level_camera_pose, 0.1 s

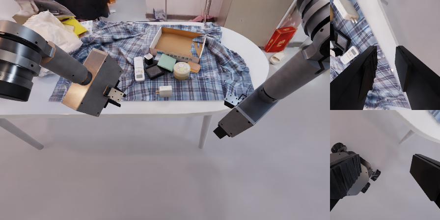R 181 404 190, -8 99 9, 77 0 63, 72. L -150 413 285, 16 94 31, -43 35 -83, 26. Base. Head 0 60. Camera 538, 0 86 51, 100 0 0
R545601297492599509577500563072 L463603321516594531457535417026 B500500500 E500500

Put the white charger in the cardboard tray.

B509503496 E500499
